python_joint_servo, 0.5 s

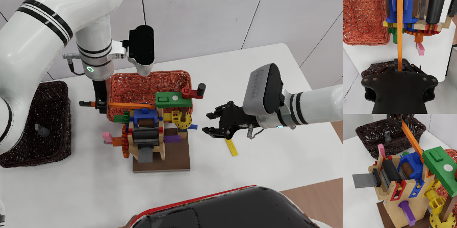R joints 23 99 -76 -123 -111 -100 163, 325 -108 268, 34 58 -74, 86 -51 0, 35. L joints -98 -88 132 34 97 102 242, 426 139 284, 3 16 -99, -99 17 0, 7. Camera 112 38 792, 44 -10 -89, -21 -98 0
right.servo_j([0.396, 1.725, -1.331, -2.146, -1.931, -1.752, 2.848])
right.gripper.move(0.035)
left.servo_j([-1.710, -1.534, 2.295, 0.589, 1.695, 1.780, 4.215])
left.gripper.move(0.007)

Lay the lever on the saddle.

right.gripper.move(0.036)
left.servo_j([-1.705, -1.547, 2.297, 0.592, 1.697, 1.771, 4.204])
left.gripper.move(0.000)
